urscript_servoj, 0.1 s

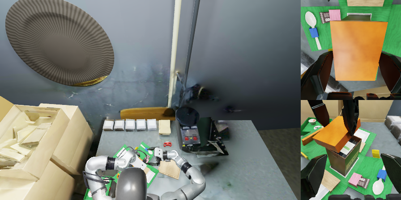R joints -55 -69 57 0 58 -12 49, 275 -54 151, 12 93 -34, 99 -11 4, 81. L joints -109 49 -83 -32 -13 54 -69, 252 30 150, 18 -9 -98, -74 65 -20, 63. Camera -50 -46 1071, 66 -4 -75, -4 -100 1
servoj([-0.9536, -1.2008, 0.9919, 0.0061, 1.0068, -0.2079, 0.8593]) # right
rq_move(3) # right
servoj([-1.9046, 0.8489, -1.4540, -0.5538, -0.2228, 0.9408, -1.2127]) # left
rq_move(58) # left

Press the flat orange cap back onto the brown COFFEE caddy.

rq_move(1) # right
servoj([-1.8936, 0.8422, -1.4569, -0.5448, -0.2123, 0.9314, -1.2007]) # left
rq_move(184) # left
